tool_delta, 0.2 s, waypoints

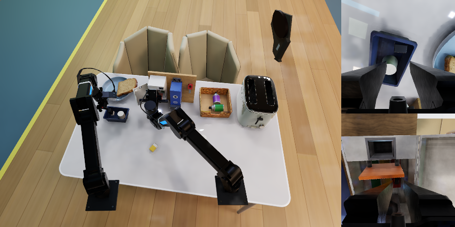R -120 959 771, 4 3 100, -100 -2 4, 18. L -415 997 691, 17 99 3, -15 0 99, 38. Camera 1101, -2 84 53, 100 3 0

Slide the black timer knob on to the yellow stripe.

R502499506500501498499 L500500500500500500501
